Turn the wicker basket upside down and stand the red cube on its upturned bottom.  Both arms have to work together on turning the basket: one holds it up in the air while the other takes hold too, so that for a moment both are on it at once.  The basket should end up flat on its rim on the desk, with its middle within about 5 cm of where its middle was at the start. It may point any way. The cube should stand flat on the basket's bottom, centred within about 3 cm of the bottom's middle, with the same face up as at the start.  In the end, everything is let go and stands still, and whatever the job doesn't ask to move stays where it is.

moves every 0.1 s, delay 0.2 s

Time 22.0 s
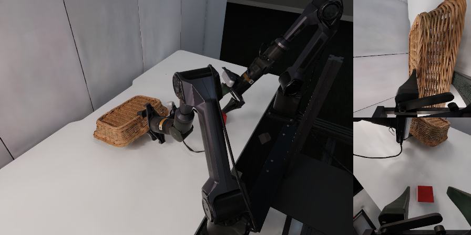C540 R541658448436576489486503599089 L463660431434543561533590473074

hold
R500512500501500498500 L500503501
R500524500501501495500 L500506501
R500533500501502494500 L501505501500500500526
R498535499501502495500 L501503501500500500526
R497534499501502495500 L500500501500500500522
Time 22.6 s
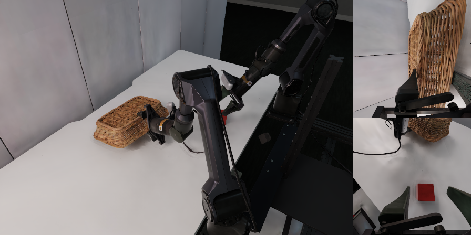C540 R543666448441580490488503599089 L463661430433542561533591473087

R497534500501502496500 L501503501
R496522500501501498460 L503505499494500494500
R495509501501501501460 L504507498489500489500
R495501500501500502460 L509508492485501485500
R495499500501500502460 L513508486484500484500
